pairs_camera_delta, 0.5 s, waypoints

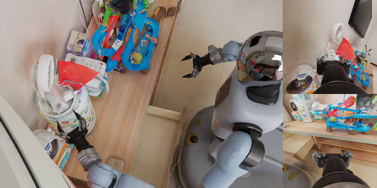R 218 -136 1916, -79 26 55, 1 -90 44, 104. L -304 89 1411, -52 -72 46, 81 -58 2, 76. Camera 1959, 0 -42 -91

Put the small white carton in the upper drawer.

L: position x=-29 y=-41 z=+27 rotation rx=-0.2 ry=-0.2 rz=+0.1 grip=+1
